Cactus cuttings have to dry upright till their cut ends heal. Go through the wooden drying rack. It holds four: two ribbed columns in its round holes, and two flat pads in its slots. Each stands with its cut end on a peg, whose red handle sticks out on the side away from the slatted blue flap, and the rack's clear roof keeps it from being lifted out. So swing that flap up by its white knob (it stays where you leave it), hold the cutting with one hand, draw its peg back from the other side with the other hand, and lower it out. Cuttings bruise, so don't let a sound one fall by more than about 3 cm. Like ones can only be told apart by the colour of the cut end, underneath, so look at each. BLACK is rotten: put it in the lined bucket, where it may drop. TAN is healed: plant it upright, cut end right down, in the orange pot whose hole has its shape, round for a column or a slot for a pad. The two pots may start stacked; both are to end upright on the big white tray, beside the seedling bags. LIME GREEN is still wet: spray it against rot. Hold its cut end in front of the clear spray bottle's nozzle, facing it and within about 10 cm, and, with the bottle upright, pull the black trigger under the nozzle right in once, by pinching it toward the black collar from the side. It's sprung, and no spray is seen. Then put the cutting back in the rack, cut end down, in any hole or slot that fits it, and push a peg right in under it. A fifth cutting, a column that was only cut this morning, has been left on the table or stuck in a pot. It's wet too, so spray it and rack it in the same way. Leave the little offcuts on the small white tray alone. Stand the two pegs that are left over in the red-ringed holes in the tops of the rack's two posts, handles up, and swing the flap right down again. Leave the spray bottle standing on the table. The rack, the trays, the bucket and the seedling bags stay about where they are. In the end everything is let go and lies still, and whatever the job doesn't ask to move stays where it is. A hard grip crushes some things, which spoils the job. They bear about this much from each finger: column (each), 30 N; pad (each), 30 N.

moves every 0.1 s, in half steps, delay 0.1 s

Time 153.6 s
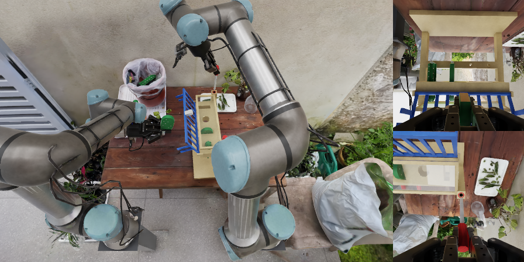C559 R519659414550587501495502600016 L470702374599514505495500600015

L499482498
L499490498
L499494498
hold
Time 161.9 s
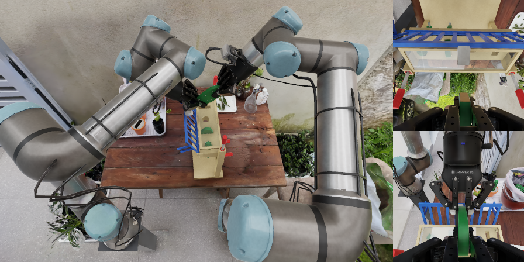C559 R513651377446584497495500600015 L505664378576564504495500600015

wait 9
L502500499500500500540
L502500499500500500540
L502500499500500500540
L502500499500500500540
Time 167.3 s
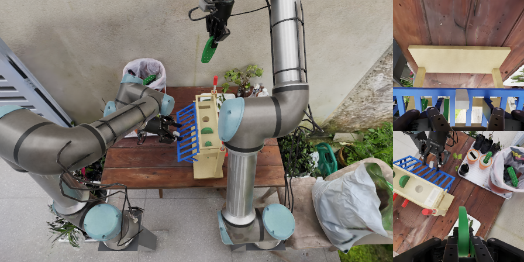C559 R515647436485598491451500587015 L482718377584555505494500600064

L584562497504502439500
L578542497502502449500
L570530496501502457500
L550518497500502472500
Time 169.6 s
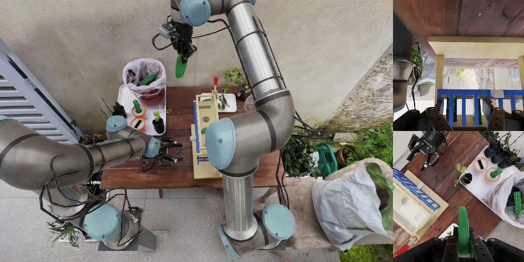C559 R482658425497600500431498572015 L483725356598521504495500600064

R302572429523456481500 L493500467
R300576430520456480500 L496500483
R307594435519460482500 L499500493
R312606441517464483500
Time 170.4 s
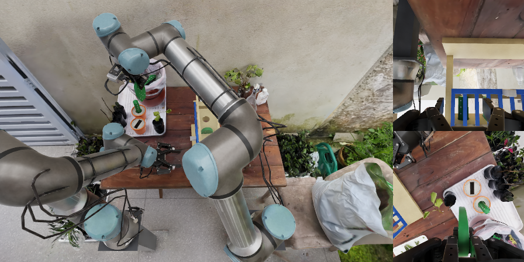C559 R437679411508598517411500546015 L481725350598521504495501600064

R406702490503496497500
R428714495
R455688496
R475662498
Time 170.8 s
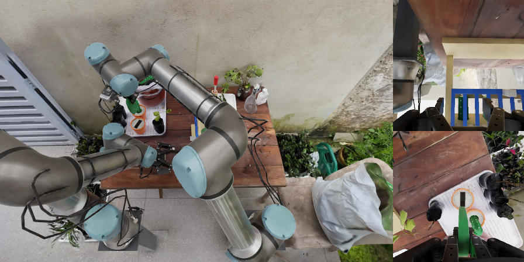C559 R424702410509598519410500544015 L481725350598521504495501600064

R487612497
R496572498
R499542498
R499524498
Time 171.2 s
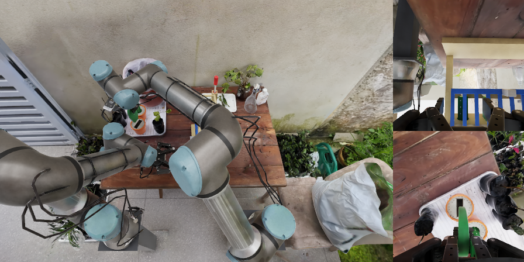C559 R422717409509598519410500544015 L481725350598521504495501600064

R499514498
R499510498
R500508500
R500504500
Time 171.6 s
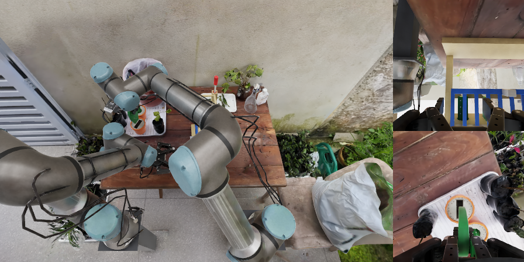C559 R422719409509598519410500544015 L481725350598521504495500600064

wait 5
R503506500
R504514502499500498500
R505524503
R505530503
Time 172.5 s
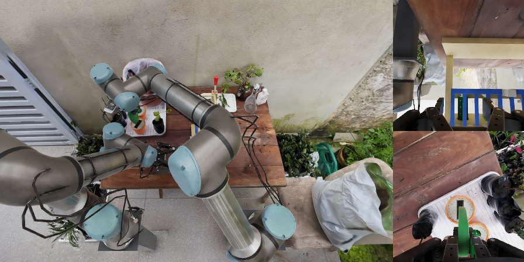C559 R422720409510598519410500544015 L481725350598521504495501600064

R505526503
R503520503
R503524503
R503532503
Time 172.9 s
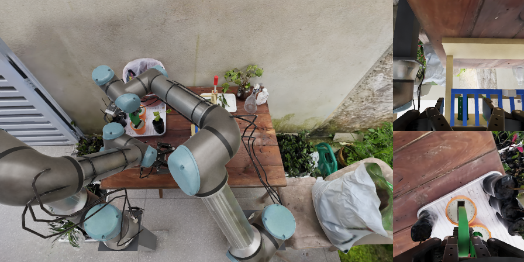C559 R422723410510598518410501544015 L481725350598521504495501600064

R501542502
R501548502
R501552502
R501554502
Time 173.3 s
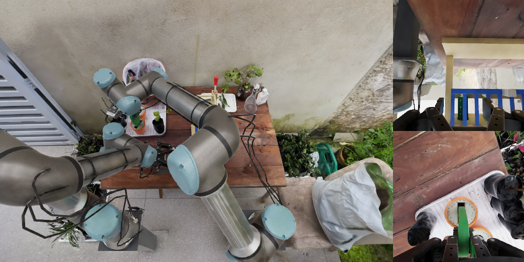C559 R422727410510598518410501544015 L481725350598521504495501600064

R503540500
R503528500
R503516500
R500510500
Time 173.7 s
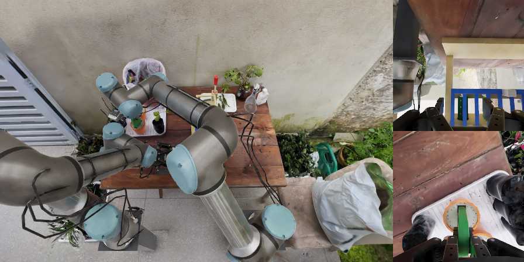C559 R422732410510598518410501544015 L481725350598521504495501600064

R500506500
R500504500
hold
hold
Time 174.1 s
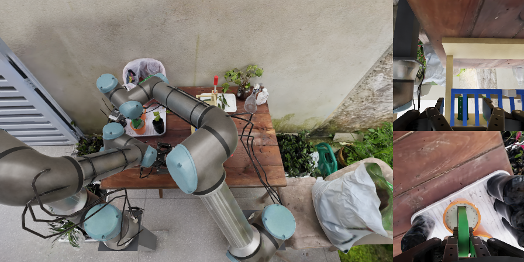C559 R422733410510598518410501544015 L481725350598521504495501600064

hold
hold
R500498500500500500525
R500498500500500500525
R500498500500500500525
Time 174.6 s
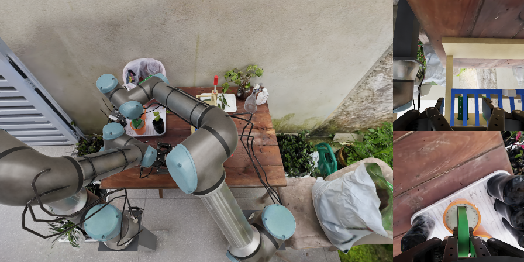C559 R422733410510598518410501544015 L481725350598521504495501600064

R500498500500500500525
R500476500500500500517
R500454500
R502410506
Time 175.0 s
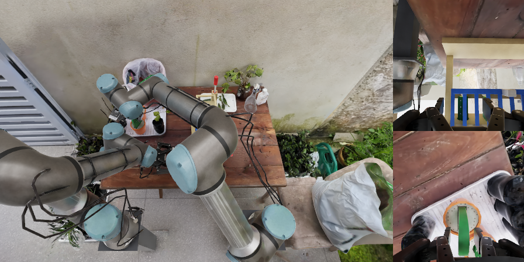C559 R423732410510598518410502544041 L481725350598521504495501600064

R503370513
R509334526
R515310537
R515326537
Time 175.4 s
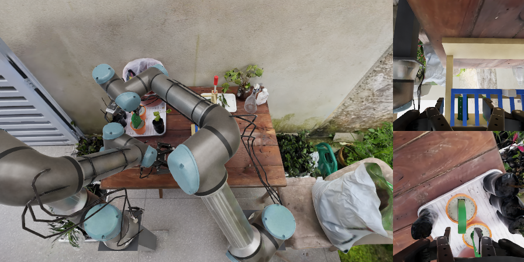C559 R423719411511598518410502544040 L481725350598521504495501600064

R515348534
R511394522
R509434514
R504466507
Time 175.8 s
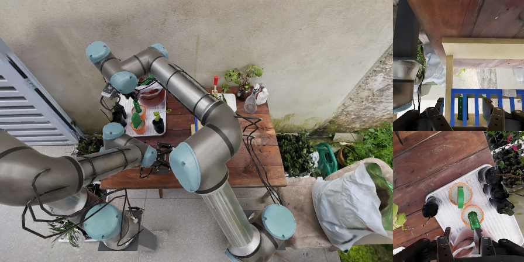C559 R425701415510598518410501544040 L481725350598521504495501600064

R503486503
R500494503
hold
hold
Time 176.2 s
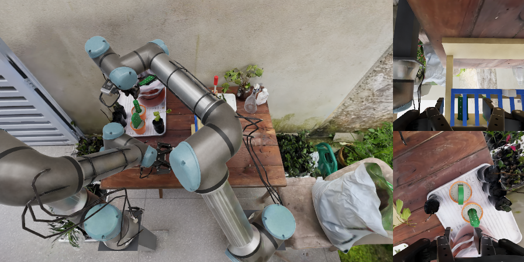C559 R425698416510598518410501544040 L481725350598521504495501600064

hold
hold
hold
hold
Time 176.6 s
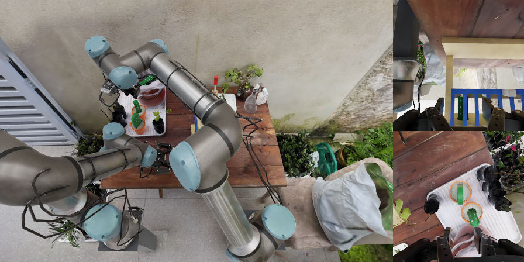C559 R425698416510598518410501544040 L481725350598521504495501600064

hold
hold
hold
hold
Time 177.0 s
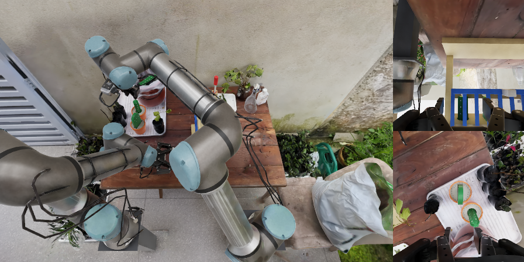C559 R425698416510598518410501544040 L481725350598521504495501600064

hold
hold
hold
hold
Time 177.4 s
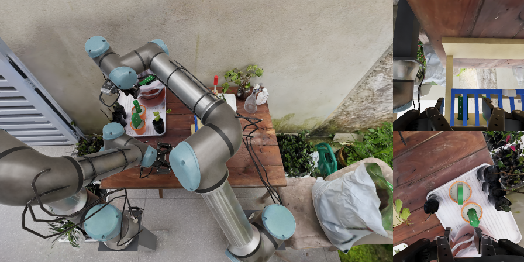C559 R425698416510598518410501544040 L481725350598521504495501600064

hold
hold
hold
hold
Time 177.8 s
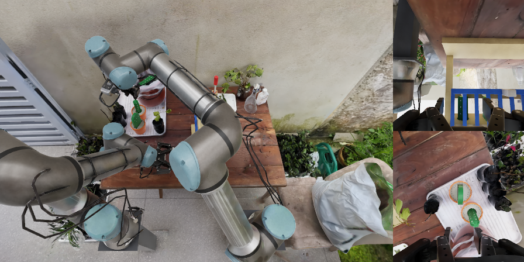C559 R425698416510598518410501544040 L481725350598521504495501600064

done
